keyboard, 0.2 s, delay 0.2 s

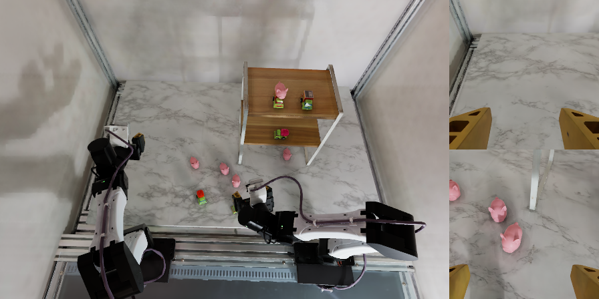R 102 871 310, -23 51 83, 96 0 27, 77. L -308 766 472, 5 36 93, 100 0 -5, 49. Camera 978, 2 88 48, 100 -2 0

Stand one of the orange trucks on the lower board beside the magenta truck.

R> a5 f12 s18 q3 l1 z2
